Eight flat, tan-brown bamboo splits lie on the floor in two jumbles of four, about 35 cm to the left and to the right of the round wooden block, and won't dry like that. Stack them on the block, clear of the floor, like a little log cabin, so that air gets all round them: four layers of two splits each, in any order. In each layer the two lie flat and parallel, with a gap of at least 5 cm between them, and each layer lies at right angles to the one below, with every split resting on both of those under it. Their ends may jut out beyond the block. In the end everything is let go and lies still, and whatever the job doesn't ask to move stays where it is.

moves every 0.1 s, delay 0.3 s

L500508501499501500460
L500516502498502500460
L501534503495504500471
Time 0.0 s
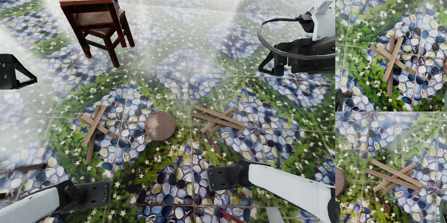C566 R579565318497587549600498509098 L409567300493588547599501513098

L501545505493506501491
L501560507492508502495
L501569510492510502500
L501577513491512503500
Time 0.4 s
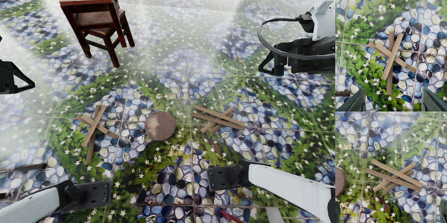C566 R579565318497587549600498509098 L409577300495591540599500512051

L499578516491512503500
L498579518491513503500
L498580517492512503500
L498580516492513504500
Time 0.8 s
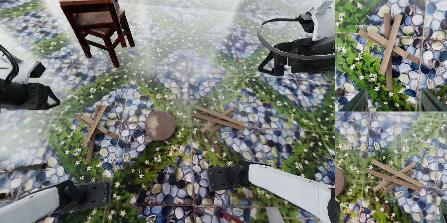C566 R579565318497587549600498509098 L411603301500596527600500502051

L498581514492513504500
L498581514491513503500
L498582512491512503500
L498571509492511503500
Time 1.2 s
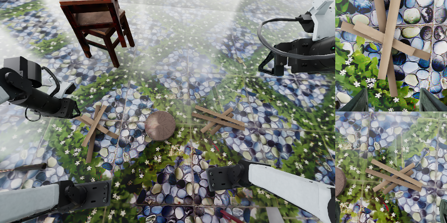C566 R579565318497587549600498509098 L411630303502599514600500491051

L499561506494510503500
L498540504496508502500
L499527503498507502500
L499513502498505501500
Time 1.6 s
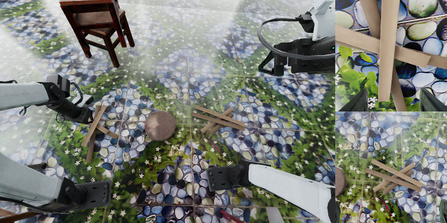C566 R579565318497587549600498509098 L411655306501600503598499482051

L500506501499503501500
L501503499498503501500
L501502498498502500500
L502502496497502500500
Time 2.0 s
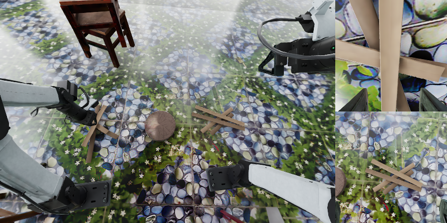C566 R579565318497587549600498509098 L410661307500600502598500478051

L502503496497502500500
L502502496497502500500
L502502496497501500500
L501501496
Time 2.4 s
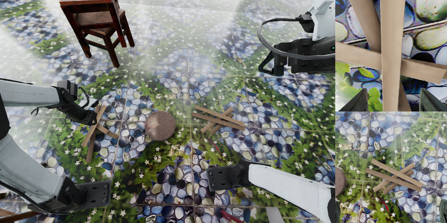C566 R579565318497587549600498509098 L410661308500600503597501477051

L500500497
L500500497
hold
hold
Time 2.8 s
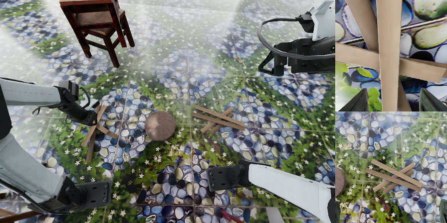C566 R579565318497587549600498509098 L410662307500600501597500476051

hold
hold
L499509502
L498516503
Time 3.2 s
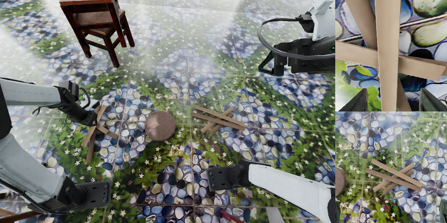C566 R579565318497587549600498509098 L410662306500600500597500476050

L497521504
L497518505
L496513508503500500500
L496510509504500501500
L497509508504500501500
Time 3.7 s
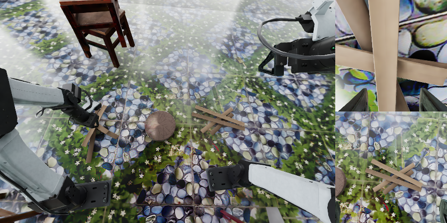C566 R579565318497587549600498509098 L411668305501600497597499476050

L497509507503500500500
L497509506
L498509505
L498508505
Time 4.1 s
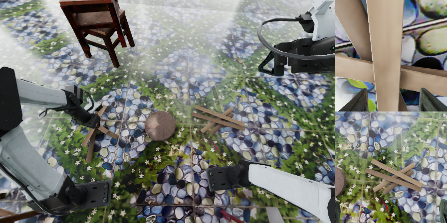C566 R579565318497587549600498509098 L410670306500600499597499476050

L498505505
L498503505
L498501505
L498501504
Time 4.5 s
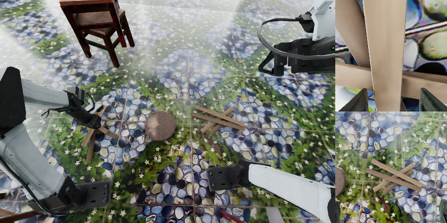C566 R579565318497587549600498509098 L410673306500600498597499475050

L498501503
L498501501
hold
hold
